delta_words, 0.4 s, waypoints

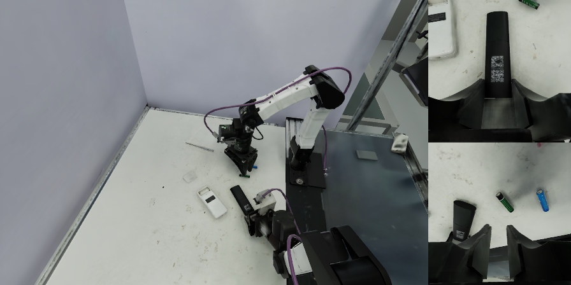R 128 769 574, -5 100 -6, 71 8 70, 22. L 141 808 403, -38 38 84, 91 -1 41, 42. Camera 826, 1 73 68, 100 -1 0

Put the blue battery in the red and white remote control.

R right 18 down 9 away 53 tipaway 15 ccw 29 tipleft 21 open 5 L left 5 up 1 away 1 ccw 1 open 30
